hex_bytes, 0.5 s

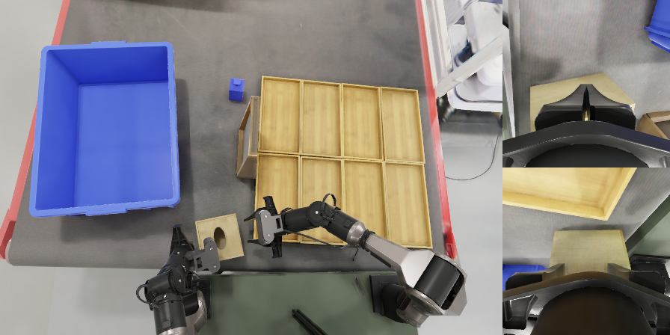R 70 863 46, -69 71 -13, 18 -1 -98, 52. L -99 870 3, 9 92 37, -18 -35 92, 0. Camera 952, 8 96 25, 100 -8 0

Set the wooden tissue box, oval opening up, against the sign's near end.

8298398A17E98097EA6397C27D388A800800800FFF
